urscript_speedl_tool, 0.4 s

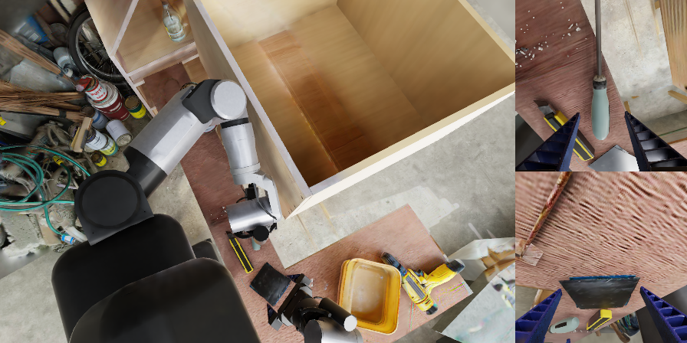R 69 967 -105, -31 92 23, -62 -1 -79, 103. L -5 941 85, 0 100 0, 100 0 8, 60. Camera 985, 0 96 29, 100 0 0

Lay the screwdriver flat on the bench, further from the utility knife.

speedl(in_tool([-0.038, -0.001, -0.082, 0.01, 0.47, -0.03]), a=5) # right
rq_move(0) # right
speedl(in_tool([-0.002, -0.002, 0.054, 0.01, -0.01, 0.02]), a=5) # left
rq_move(123) # left
